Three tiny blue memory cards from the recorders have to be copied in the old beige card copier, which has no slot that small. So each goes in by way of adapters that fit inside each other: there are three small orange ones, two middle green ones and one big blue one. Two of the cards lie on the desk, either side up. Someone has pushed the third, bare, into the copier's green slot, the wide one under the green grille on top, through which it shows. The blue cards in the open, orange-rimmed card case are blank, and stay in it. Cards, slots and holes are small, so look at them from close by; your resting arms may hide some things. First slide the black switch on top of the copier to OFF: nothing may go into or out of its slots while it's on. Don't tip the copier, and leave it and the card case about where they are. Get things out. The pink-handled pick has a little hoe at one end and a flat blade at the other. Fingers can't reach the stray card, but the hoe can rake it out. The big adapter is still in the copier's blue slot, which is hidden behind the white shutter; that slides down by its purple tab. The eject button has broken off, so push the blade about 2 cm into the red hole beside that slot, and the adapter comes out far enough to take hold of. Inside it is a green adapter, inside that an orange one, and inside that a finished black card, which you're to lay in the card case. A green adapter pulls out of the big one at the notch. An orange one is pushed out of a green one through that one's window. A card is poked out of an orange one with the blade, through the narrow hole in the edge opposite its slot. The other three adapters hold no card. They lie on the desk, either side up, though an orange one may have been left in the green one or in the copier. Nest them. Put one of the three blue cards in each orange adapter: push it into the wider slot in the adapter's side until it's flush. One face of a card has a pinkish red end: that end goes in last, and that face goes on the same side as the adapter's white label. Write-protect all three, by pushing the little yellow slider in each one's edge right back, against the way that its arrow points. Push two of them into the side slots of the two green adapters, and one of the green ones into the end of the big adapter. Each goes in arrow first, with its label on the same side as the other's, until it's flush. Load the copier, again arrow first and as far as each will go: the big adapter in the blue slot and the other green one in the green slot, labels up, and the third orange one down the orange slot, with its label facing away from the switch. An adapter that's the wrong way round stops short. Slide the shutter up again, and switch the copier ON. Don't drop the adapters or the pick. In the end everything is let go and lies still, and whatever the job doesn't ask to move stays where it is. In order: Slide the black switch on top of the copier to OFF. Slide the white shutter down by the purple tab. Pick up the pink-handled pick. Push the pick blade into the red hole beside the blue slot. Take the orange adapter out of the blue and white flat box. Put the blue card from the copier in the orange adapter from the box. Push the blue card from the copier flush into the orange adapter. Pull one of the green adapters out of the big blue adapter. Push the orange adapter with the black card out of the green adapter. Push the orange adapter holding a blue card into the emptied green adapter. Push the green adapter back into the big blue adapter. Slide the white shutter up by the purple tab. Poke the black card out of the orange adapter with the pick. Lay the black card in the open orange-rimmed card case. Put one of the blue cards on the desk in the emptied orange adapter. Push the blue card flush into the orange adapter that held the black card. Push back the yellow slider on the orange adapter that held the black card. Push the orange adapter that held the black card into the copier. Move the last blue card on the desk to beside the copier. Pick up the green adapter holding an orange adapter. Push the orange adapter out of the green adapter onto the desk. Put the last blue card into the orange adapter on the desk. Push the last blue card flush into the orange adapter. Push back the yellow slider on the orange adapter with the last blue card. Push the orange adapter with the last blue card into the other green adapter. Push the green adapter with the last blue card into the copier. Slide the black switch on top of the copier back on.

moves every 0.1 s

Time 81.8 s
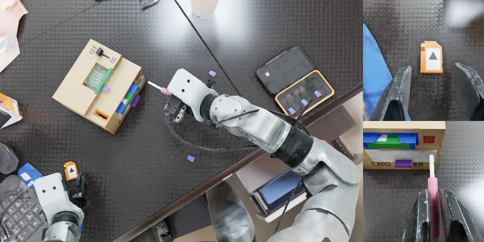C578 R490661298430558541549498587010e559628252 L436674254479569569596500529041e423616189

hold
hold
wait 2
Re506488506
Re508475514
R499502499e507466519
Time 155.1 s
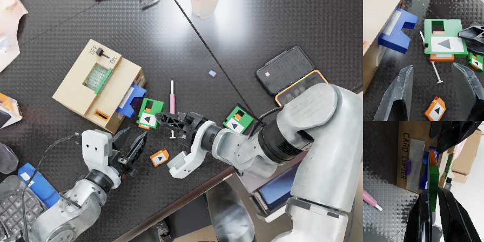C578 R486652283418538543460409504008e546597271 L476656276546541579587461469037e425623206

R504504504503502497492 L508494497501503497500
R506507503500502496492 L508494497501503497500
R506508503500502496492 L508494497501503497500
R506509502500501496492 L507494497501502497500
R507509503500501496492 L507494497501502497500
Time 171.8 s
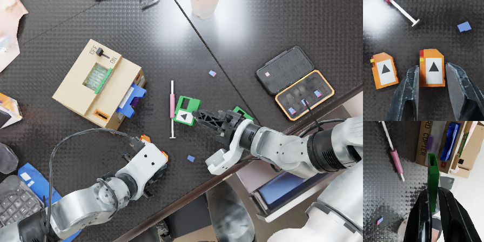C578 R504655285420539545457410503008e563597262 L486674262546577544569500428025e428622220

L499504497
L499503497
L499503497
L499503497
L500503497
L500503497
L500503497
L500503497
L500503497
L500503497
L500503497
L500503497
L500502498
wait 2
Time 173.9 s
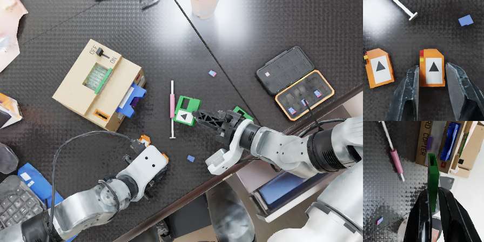C578 R504655285420539545457410503008e563597262 L485677262546577544569500428025e429623219

L500502500
L500501500500500500514
L500501500500500500510
L500500500500500500508
hold
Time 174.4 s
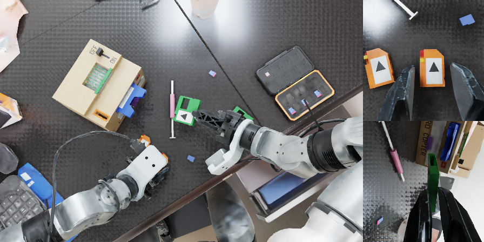C578 R504655285420539545457410503008e563597262 L485677262546577544569500428034e429623219

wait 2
L500493500
L500486500
L499479498504499494500
L498475497509499489500
L496483495516499483508
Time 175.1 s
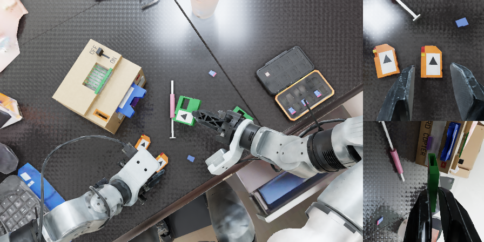C578 R504655285420539545457410503008e563597262 L484673260548575546570498429034e426621215

L498491496521500480508
L499501499517500485505
L499507502511501493500
L500506502505501498500
L500504500
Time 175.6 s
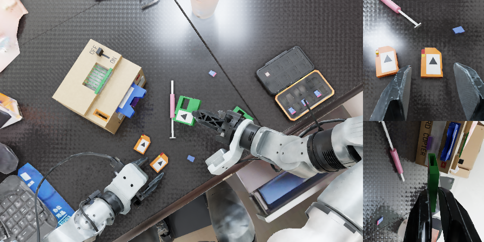C578 R504655285420539545457410503008e563597262 L483674260559554559571499430041e425624204

hold
L501501498
L501501498
L501501498
L501501498
L501501498
L501501498
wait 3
L500505499
L499510500
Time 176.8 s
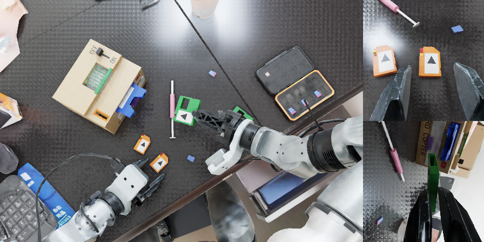C578 R504655285420539545457410503008e563597262 L483675259560554559571499429041e426625204

L498512500
L498512501
L499508500
L499504500
L498502500
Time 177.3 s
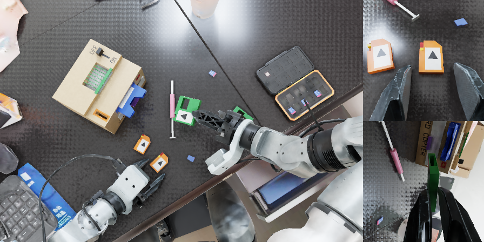C578 R504655285420539545457410503008e563597262 L483678259560554559571499429041e427627204

L498502500
L498502500500501500460
L498502499500501501460
L499502499500500501473
L499502499499500501476
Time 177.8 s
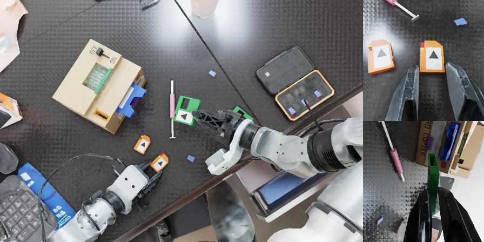C578 R504655285420539545457410503008e563597262 L483678259561553559570499429025e427627204

L499502499499500500476
L499502499499500500476
L499499499
L498496500
L499496499
L500496501
L500498501
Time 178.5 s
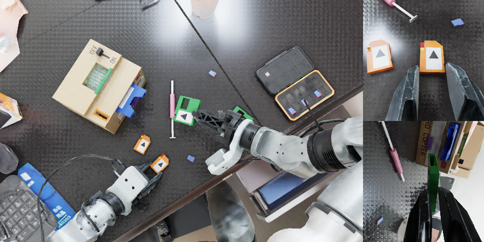C578 R504655285420539545457410503008e563597262 L483677259561554558570499428025e426626204

L498499502
L498498502
L499499502
L499499502
L499498502
L499498502
L499498502
L499499502
L499499502
L499499502
L499499502
L499499502
L499499502
L499499501
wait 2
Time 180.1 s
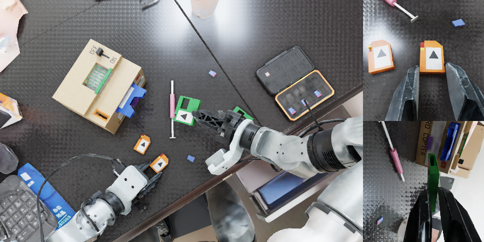C578 R504655285420539545457410503008e563597262 L483677259561554559570499429025e426626204

R498497504501503503492 L499493501
R496494507502505505492 L499486501
R492488515504511511492 L499473506500499499490
R489484521505515515492 L500464512500498498490
R487481525506517517492 L498457525499495495490
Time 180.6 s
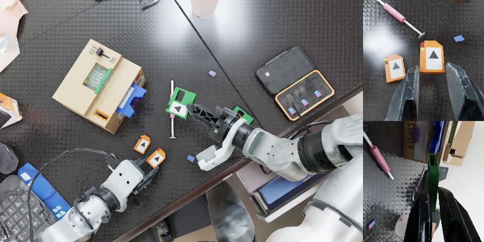C578 R500652289421527555470405504008e561601263 L482667262560553560571499430025e424621206

R488478528507518517492 L496454535498492493490
R491481523506515513492 L494454541498490491490
R495485519505512510492 L493455542498490491490
R499491512503507505492 L497465538498492493490
R500495507502503503492 L498474535498493495490
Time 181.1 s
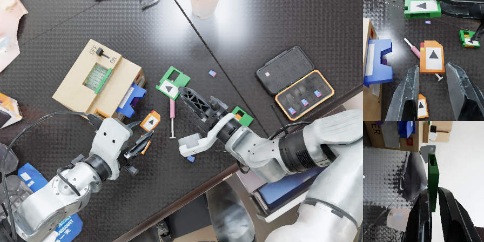C578 R497647296429512569485401503008e558607264 L481650277559548565577490437025e423615213

R501497504 L502487526499496497490
R500498502 L503494521500497499490
L501497514
R500498501 L498497510
R500498501 L496497506
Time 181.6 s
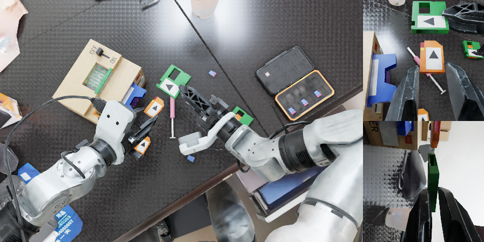C578 R497647296429512569486401502008e558607264 L483648284558549565579487440025e426616219

R500498501 L497496505
R500498501 L498496505
R500498501 L498496505
R500498501 L498496505
L497496505
L497496505
L498496504
